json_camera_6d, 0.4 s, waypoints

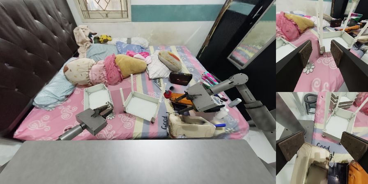R 265 85 565, -71 49 50, -6 -75 65, 77. L -196 116 585, 50 -35 79, 84 41 -35, 39. Base. Head 0 49. Camera 774, 0 -66 -75
{"right": {"position": [0.265, 0.085, 0.565], "rotation": [-0.700, -0.436, -0.565, -0.059, -0.753, 0.655], "gripper": 0.077}, "left": {"position": [-0.196, 0.116, 0.585], "rotation": [0.201, -0.841, -0.502, 0.842, 0.410, -0.351], "gripper": 0.039}, "base": [0.000, 0.000, 0.000], "head": [0.000, 0.850]}

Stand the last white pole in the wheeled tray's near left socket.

{"done": true}
